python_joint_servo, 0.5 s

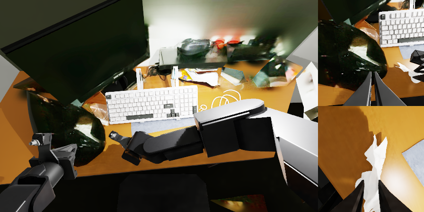R joints -42 2 108 -88 -52 -34 57, 349 125 30, 10 23 -97, 91 -42 -1, 23. L joints -25 -61 -44 137 46 60 -7, 327 291 181, 77 -1 -64, -1 -100 1, 5. Torso joints 17. Base. Camera 218 24 625, 50 0 -87, -1 -100 0
right.servo_j([-0.735, 0.032, 1.878, -1.531, -0.900, -0.597, 0.995])
right.gripper.move(0.023)
left.servo_j([-0.433, -1.073, -0.767, 2.390, 0.810, 1.044, -0.123])
left.gripper.move(0.005)
torso.move(0.017)
base.move(0.000, 0.000, 0.000)

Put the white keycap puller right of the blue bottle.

right.servo_j([-0.725, 0.031, 1.878, -1.517, -0.900, -0.587, 0.980])
right.gripper.move(0.094)
base.move(0.000, 0.000, 0.001)
